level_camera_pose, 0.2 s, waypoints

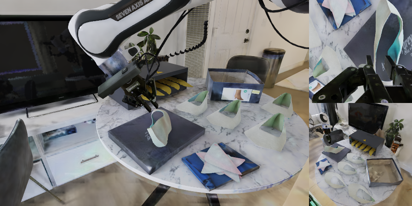R -13 276 519, 58 81 3, -81 57 11, 26. Camera 445, -1 45 89, 100 2 0
R497569380558581503419557511026

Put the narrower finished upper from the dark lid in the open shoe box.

R495570379559581504420558513027
